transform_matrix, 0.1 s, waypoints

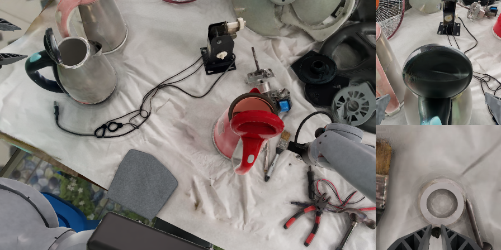R 400 -265 38, 13 0 -99, -1 -100 0, 7. L 355 529 299, 53 -60 -60, -76 -65 -2, 82. Camera 97 -5 942, 30 11 -95, 34 -94 0
right matrix: 0.991 -0.007 0.133 0.400 -0.006 -1.000 -0.002 -0.265 0.133 0.001 -0.991 0.038; gripper: 0.007
left matrix: 0.380 -0.756 0.533 0.355 -0.463 -0.654 -0.598 0.529 0.801 -0.019 -0.599 0.299; gripper: 0.082

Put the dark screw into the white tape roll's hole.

right matrix: 0.990 0.002 0.138 0.405 0.002 -1.000 -0.004 -0.265 0.138 0.004 -0.990 0.040; gripper: 0.000
left matrix: 0.382 -0.758 0.528 0.354 -0.466 -0.652 -0.599 0.529 0.798 -0.017 -0.602 0.299
